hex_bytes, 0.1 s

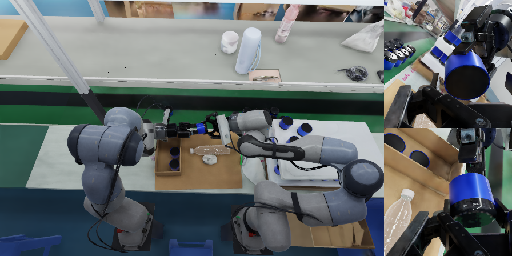R 70 989 529, -77 61 19, -25 -56 79, 59. L 38 987 523, 100 -4 6, 2 -64 -77, 88. Camera 1218, 1 88 47, 100 -1 0

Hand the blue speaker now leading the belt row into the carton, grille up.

800800800800800800C687FB7FD7FF800800800220
